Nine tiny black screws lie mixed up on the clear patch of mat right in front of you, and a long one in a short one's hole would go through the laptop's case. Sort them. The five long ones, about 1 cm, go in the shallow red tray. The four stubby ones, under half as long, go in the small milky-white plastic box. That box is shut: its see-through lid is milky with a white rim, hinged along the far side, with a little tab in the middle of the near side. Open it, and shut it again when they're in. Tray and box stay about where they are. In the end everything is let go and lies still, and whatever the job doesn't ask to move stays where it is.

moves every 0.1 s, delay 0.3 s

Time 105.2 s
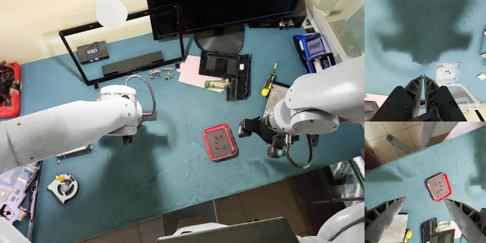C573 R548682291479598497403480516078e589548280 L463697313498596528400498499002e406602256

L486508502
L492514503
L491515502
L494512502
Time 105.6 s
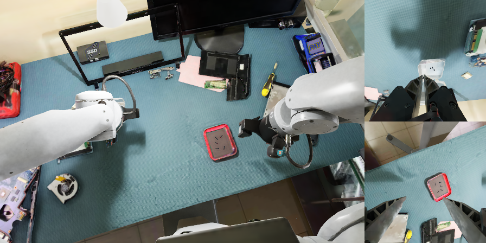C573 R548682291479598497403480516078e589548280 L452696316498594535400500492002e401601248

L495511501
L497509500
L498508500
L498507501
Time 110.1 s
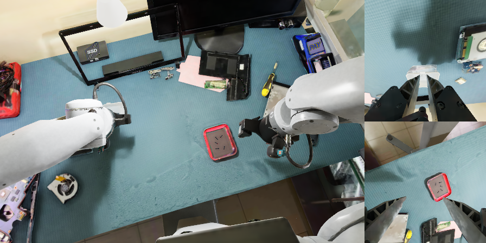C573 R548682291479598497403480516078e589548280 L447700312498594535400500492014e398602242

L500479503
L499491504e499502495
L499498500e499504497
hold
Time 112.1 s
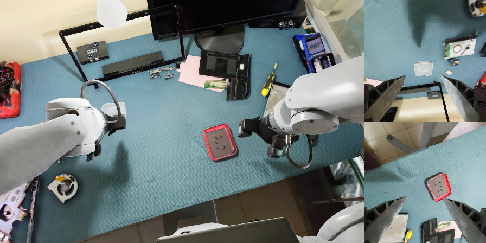C573 R548682291479598497403480516078e589548280 L447679304497594533400500492077e394596232

hold
hold
hold
hold
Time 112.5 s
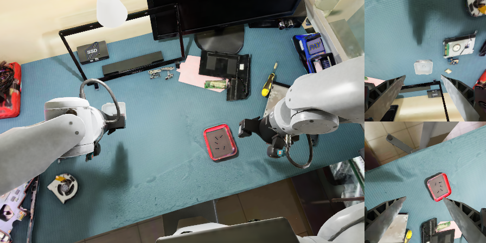C573 R548682291479598497403480516078e589548280 L447678304497594534400500492077e394596231

hold
hold
hold
hold
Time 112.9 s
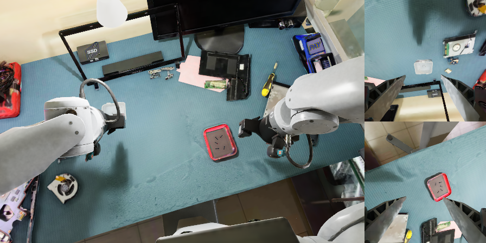C573 R548682291479598497403480516078e589548280 L447678304497594534400500492077e394596231

hold
hold
hold
hold
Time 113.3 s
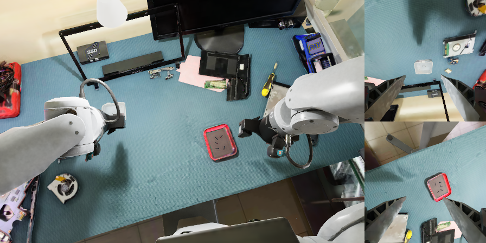C573 R548682291479598497403480516078e589548280 L447678304497594534400500492077e394596231

done
